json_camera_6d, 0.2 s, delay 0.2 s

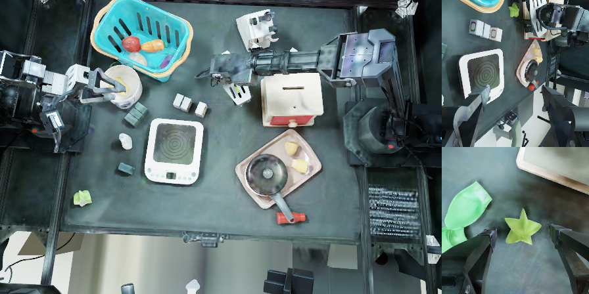R 56 -174 987, 30 7 95, 39 90 -19, 61. L -242 -123 753, 79 19 58, 61 -12 -78, 62. Camera 942, 0 -22 -98
{"right": {"position": [0.056, -0.174, 0.987], "rotation": [0.869, -0.428, -0.247, 0.390, 0.901, -0.190], "gripper": 0.061}, "left": {"position": [-0.242, -0.123, 0.753], "rotation": [0.075, -0.975, 0.209, 0.609, -0.121, -0.784], "gripper": 0.062}}

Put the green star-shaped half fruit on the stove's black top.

{"right": {"position": [0.062, -0.170, 0.996], "rotation": [0.859, -0.437, -0.266, 0.394, 0.897, -0.200], "gripper": 0.062}, "left": {"position": [-0.242, -0.123, 0.753], "rotation": [0.074, -0.975, 0.208, 0.609, -0.121, -0.784], "gripper": 0.062}}
